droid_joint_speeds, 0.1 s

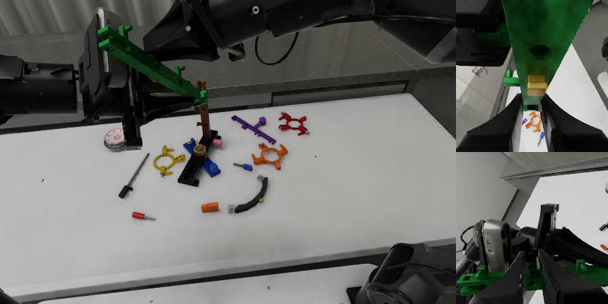R joints 41 68 -83 43 53 12, 169 23 429, 18 91 -38, 52 -41 -75, 10. L joints -32 60 -56 -70 48 108, 192 7 347, 24 -93 -26, -84 -7 -53, 18. Camera -172 -31 582, 72 -4 -70, -9 -99 -4

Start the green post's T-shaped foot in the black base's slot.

[0.00, 0.00, 0.00, 0.00, 0.00, 0.00, 0.82, -0.02, 0.00, 0.00, 0.00, -0.02, -0.01, 1.00]
